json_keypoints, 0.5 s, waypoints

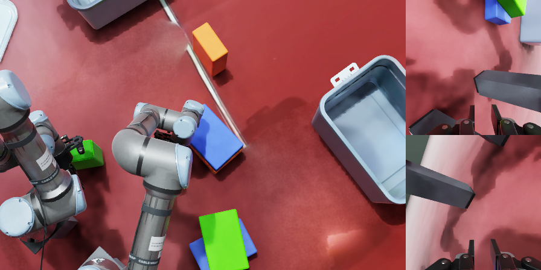R 389 -47 162, -85 -25 -46, 30 49 -82, 24. L 169 148 272, -24 -71 -66, -22 -62 75, 24. Camera 329 -302 2411, 13 11 -99, 67 -74 0
{"right": {"points": [491.2, -16.5, 218.0, 382.7, -57.6, 180.3, 395.8, -36.4, 144.6]}, "left": {"points": [197.5, 232.9, 351.3, 163.9, 133.8, 288.5, 173.7, 161.3, 255.4]}}

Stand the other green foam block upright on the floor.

{"right": {"points": [531.1, -218.1, 262.2, 424.9, -250.5, 211.9, 441.2, -225.4, 180.2]}, "left": {"points": [276.4, -1.6, 316.5, 252.3, -101.0, 249.9, 264.1, -72.7, 218.1]}}
